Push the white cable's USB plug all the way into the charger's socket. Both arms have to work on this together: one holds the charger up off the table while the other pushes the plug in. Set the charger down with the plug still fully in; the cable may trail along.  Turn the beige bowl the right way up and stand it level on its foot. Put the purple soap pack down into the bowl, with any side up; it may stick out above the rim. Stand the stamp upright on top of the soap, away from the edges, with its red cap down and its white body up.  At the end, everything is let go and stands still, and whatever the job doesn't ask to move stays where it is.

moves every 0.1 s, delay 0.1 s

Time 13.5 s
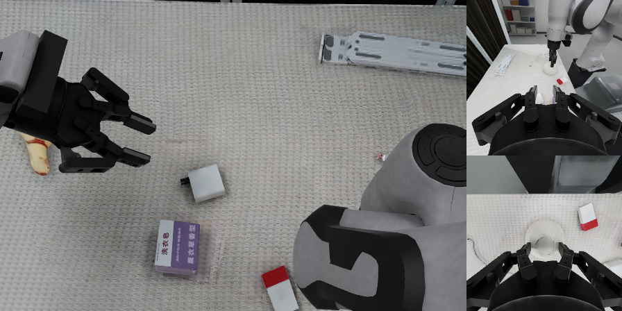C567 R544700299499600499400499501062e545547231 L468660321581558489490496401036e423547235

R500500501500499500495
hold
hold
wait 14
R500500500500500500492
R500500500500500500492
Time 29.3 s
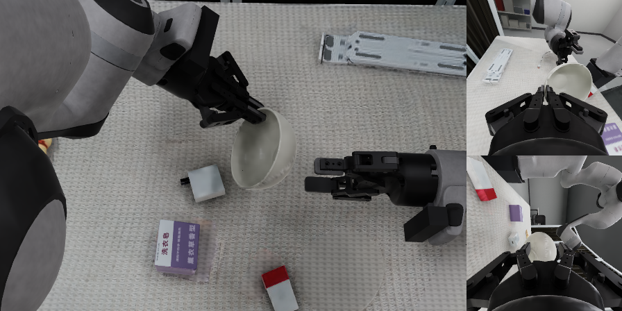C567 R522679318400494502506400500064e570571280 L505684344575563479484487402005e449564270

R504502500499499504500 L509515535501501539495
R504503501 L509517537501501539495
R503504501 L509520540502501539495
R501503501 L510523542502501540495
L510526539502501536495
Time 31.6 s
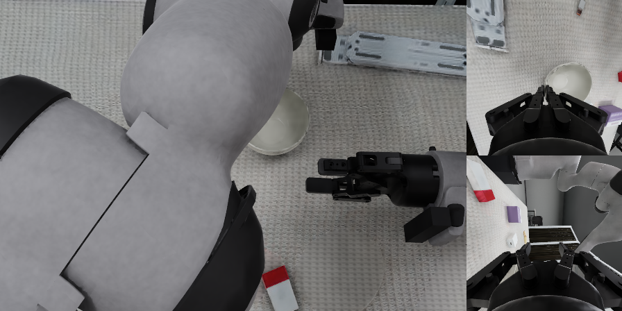C567 R523679318401490500510401501064e572573281 L511702365499598482498482402005e475586275

hold
L500501498
L500501498
L500501498
L500501498
L500501498
L500501498
L500501498
R502502502503498497521 L500501498499500500529
R505504504505496494521 L500501498499500500529
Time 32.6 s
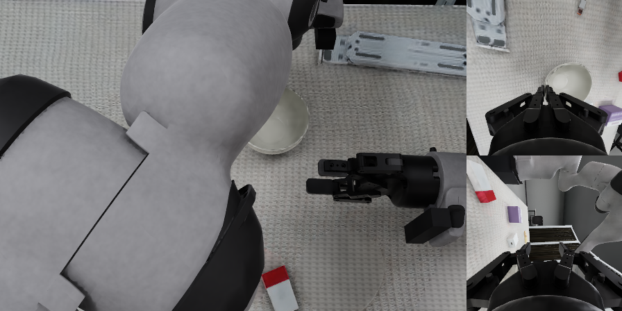C567 R523679318400491501509400501065e572573281 L511702365499598482498482402005e475586276

R512508507510491487519 L500496499499500500529
R517510510515486481506 L501490501500500499518
R522513515519482476500 L500477502500499499507
R523514517521479473500 L500465503501498499500
R523515518522478472500 L494461491501490500500
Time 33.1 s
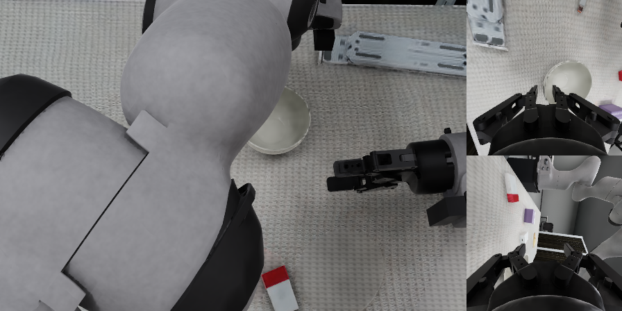C567 R530683319401512489490402485085e570569278 L510702365498598481498481402034e474585275

R523516518522478471500 L488460479502483500500
R523517517522478472500 L478468458503473501540
R523518515522478472500 L470476439503466502540
R524518515522478472500 L465483425505462503540
R524518515522478472500 L463487417505460502539
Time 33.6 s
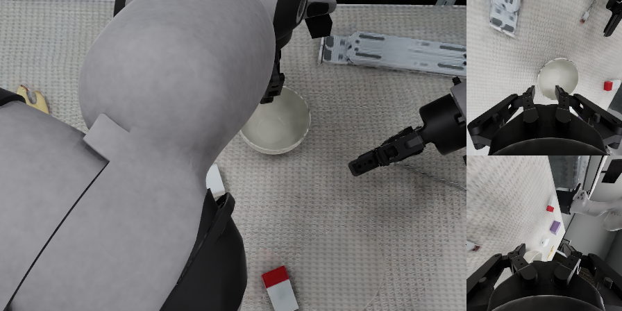C567 R540690325420554473462421452085e563562272 L505694359500599484527484405051e471575269

R524517514521478472500 L462488414505459502528
R523517511521478473500 L462488414505458501516
R523517509521479473500 L462488416505458500500
R523517508521479473500 L463488416505458499500
R524516507521479473500 L464489416505458499500
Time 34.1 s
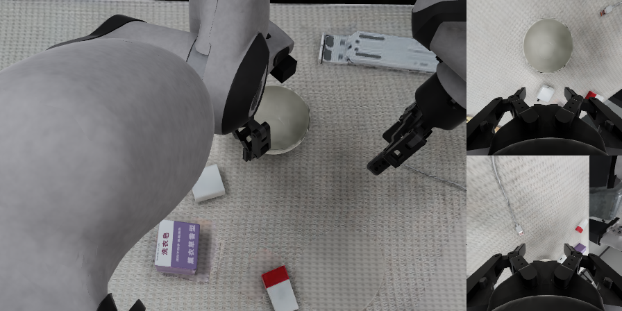C567 R552696333456587477456456422085e556558266 L492692335499600492573496432085e460558251

R524516507521479473500 L466490415505458497500
R521518506518481475500 L469493417504460496500
R518521504516483478500 L473496418503461494500
R511527501511489484500 L480503429502468493500
R507531499507494489500 L486509443502475492500
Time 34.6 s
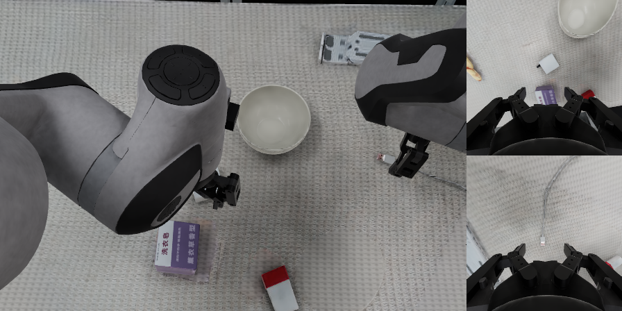C567 R562702337492600496470494405085e552556262 L477690311494600500597506477085e437548241

R503532498502498494500 L493512462501486493500
R503533500499500496500 L498514476500493495500
R502529502498500497500 L501511485500497497500
R500525503 L502507490500498497500
R498520504 L503506491500498498500
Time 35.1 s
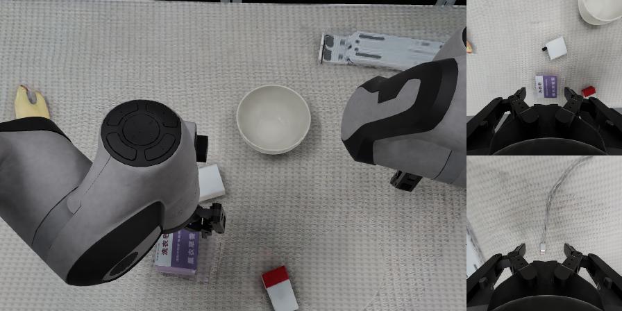C567 R564709336499600501474501404085e551557265 L474693302498600501600502492085e427547238

R497516505 L502506491499498498500
R496514505 L502505491
R496513505 L502505491
R497513505 L502505491
R498510503 L502504493
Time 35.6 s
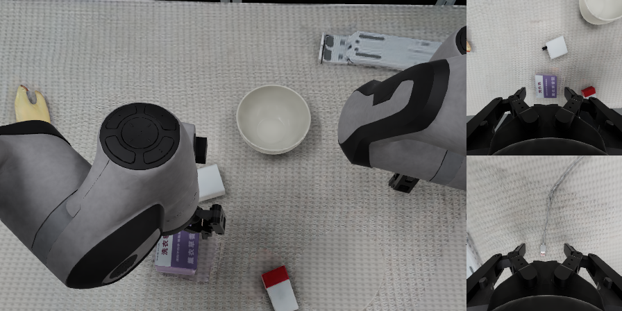C567 R563711336500600500475500403085e550559267 L474694301499600501600501493085e428547238

R499507502 L502502495
R499502501 L503500498
L503499500
R499496500 L502499501
R499496499
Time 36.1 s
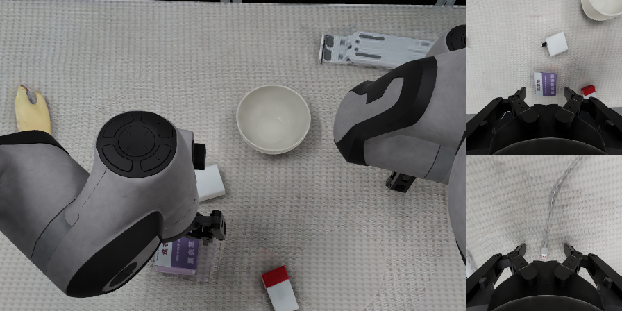C567 R563714337500600499475499403085e549561271 L475695299500600500600500494085e428547238

R499496498 L500499502
R499496498 L499499502
R499496498 L499499502
R499496498 L499499502
R500496498 L499499502
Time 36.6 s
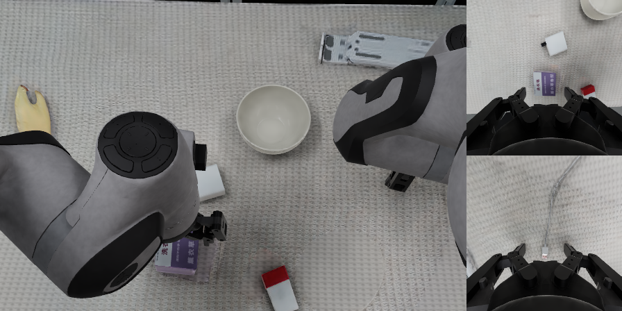C567 R563714338500600499474499403085e549561271 L475695299500600500600500494085e428547238

R500496498 L499499502
R500497498 L499499502
R500498497 L499499502
R500499496
R500500496
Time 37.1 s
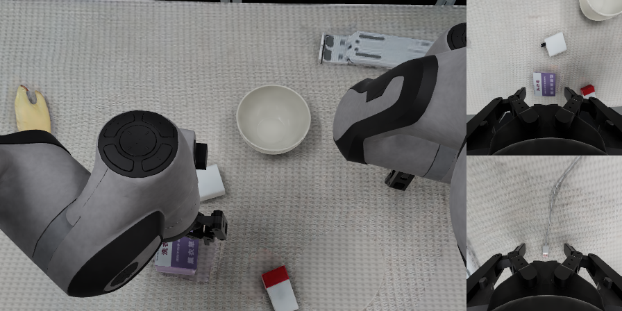C567 R563713338500600500474500404085e549561270 L475695299500600500600500494085e428547238

R501500497
hold
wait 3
L500503499
L500506499
L500513499
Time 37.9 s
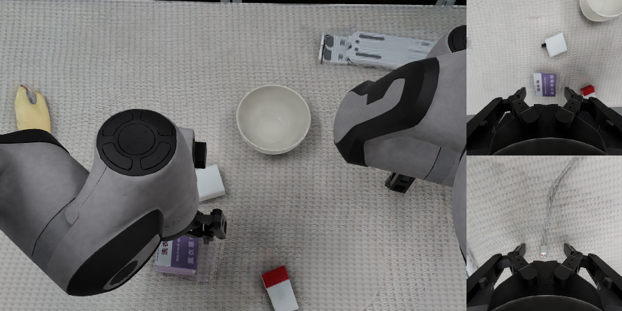C567 R563713337500600499474499404085e550560270 L475695300500600500600500494085e429547238

L500520498
L500525499
L500529499
L499528499
L499526499502501502500
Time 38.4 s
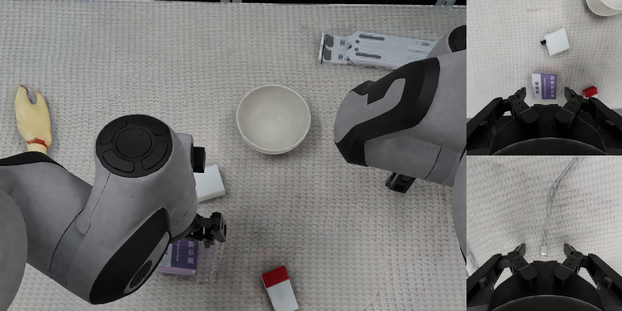C567 R563713337500600499473499404085e550560270 L475700299502600498600498494085e436548240

L500521500502501502500
L502516500502501502500
L502511502
L502508503
L501505503
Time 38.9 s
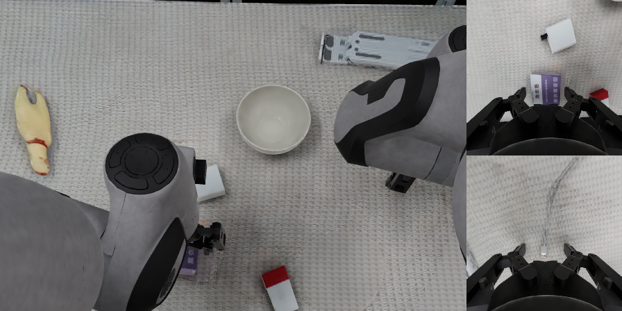C567 R563713337500600499473499404085e550560270 L474707298501600499600499494085e447551242

L501503503
L500502503
L501501503
L501502502
L500502501
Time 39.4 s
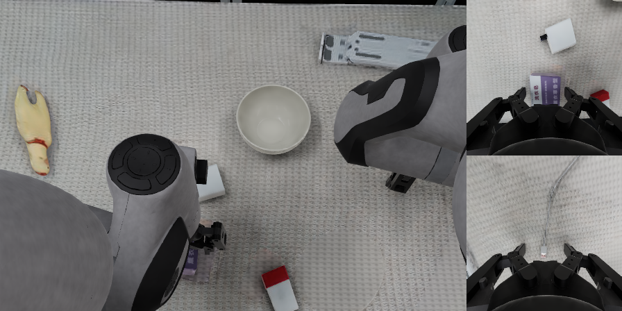C567 R563713337500600499474499403085e550560270 L475707299500600499600500494085e449551243

L500502501501500500460
L499501501501500500460
L500501500500500500460
L500500500500500500460
L499497498500500500460e495498498
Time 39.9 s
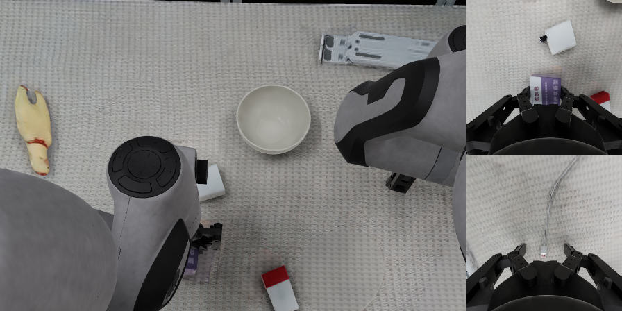C567 R563713337500600499474499403085e550560270 L475708299500600500600500494061e449551243

L500497499500500500460
L500497499500500500460
L500497499
L500497499
L500497499
L500497498
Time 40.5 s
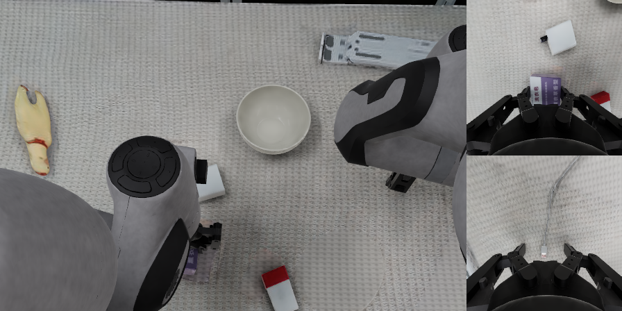C567 R563713337500600499474499403085e550560270 L474708300500600501600500494061e449551243

L501497497
L502498496
L502492496
L501485496
L501469496
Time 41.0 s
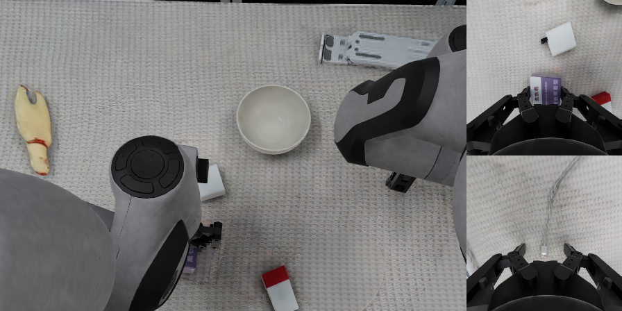C567 R563713337500600499474499403085e550560270 L474707300498600502600502493061e447551242

L502455494498499497490
L504443494498498495490
L507435495498498494490
L513441507499499494490
L517451519499499495490
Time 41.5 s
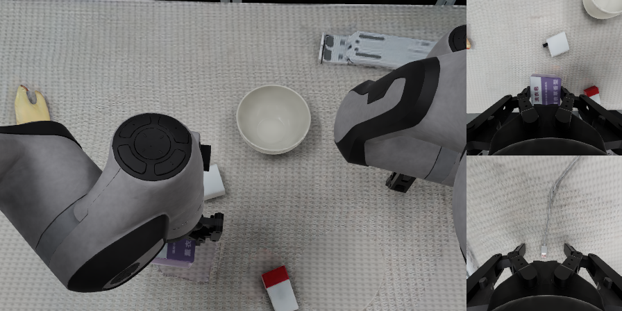C567 R563713337500600499474499403085e550560270 L475693300497600500600503493061e428547239

L524469535
L529485546
L535496552
L537504557500503504490
L537508561501503505490
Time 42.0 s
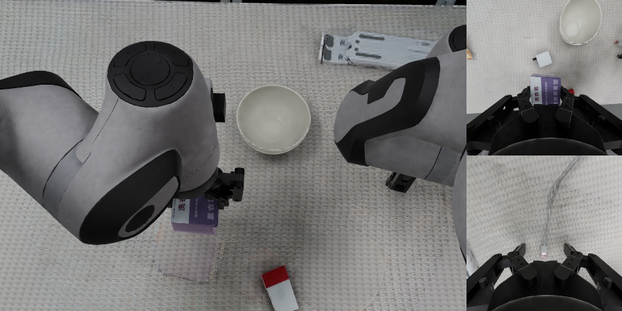C567 R563713337500600499474499403085e550560270 L484681310505600499600495496061e424548238

L536508563501503506490
L536508563501502505490
L537507562500502504490
L540506560500502503490
L540507559499503502490e558533531
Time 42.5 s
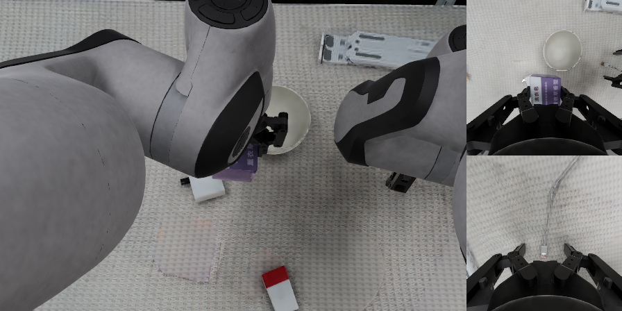C567 R563713337500600499474499403085e550560270 L497682330502600501600498495061e451552243

L537510556499502501490e549534534
L535513553
L527518541497502499490
L521523531497502499490
L515524518497502499490
